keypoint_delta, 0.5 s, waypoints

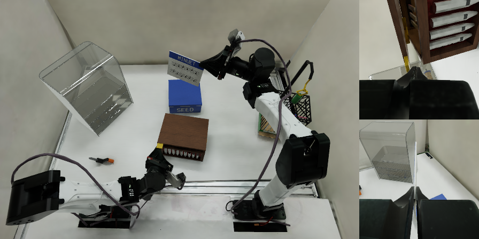R 79 511 523, -91 -9 40, 39 7 92, 3. L -91 754 290, 36 33 87, -16 94 -29, 0. Camera 882, -1 87 50, 100 1 0

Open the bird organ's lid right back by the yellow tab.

R500500500501501505498501497 L516422541514495496502497500
